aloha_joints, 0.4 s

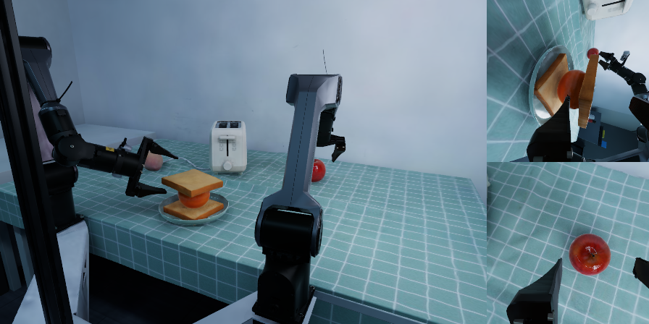R joints 6 127 -107 12 45 -21, 551 -197 93, 47 17 -87, 35 -94 0, 99. L joints -98 73 -9 -77 -59 -61, 151 76 114, 75 -54 -39, 32 -22 92, 84. Camera -426 -435 371, 85 44 -29, 46 -89 0
[-1.717, 1.280, -0.150, -1.353, -1.023, -1.069, 0.84, 0.103, 2.217, -1.866, 0.203, 0.778, -0.368, 1.00]

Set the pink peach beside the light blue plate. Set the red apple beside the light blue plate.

[-1.509, 0.891, -0.107, -1.577, -0.731, -0.461, 0.85, 0.103, 2.217, -1.866, 0.203, 0.778, -0.368, 1.00]
